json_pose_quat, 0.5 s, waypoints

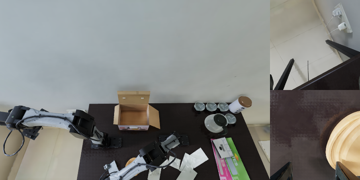R -200 112 44, 12 -21 -97, 58 -78 24, 50. L 65 543 254, 21 20 -96, 89 -45 10, 98. Camera -162 47 1001, 50 -2 -86, -3 -100 1
{"right": {"position": [-0.200, 0.112, 0.044], "rotation": [0.118, 0.943, 0.310, 0.026], "gripper": 0.050}, "left": {"position": [0.065, 0.543, 0.254], "rotation": [0.030, -0.841, -0.522, -0.142], "gripper": 0.098}}

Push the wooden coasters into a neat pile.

{"right": {"position": [-0.197, 0.114, 0.018], "rotation": [0.113, 0.944, 0.309, 0.033], "gripper": 0.028}, "left": {"rotation": [0.031, -0.841, -0.521, -0.143]}}
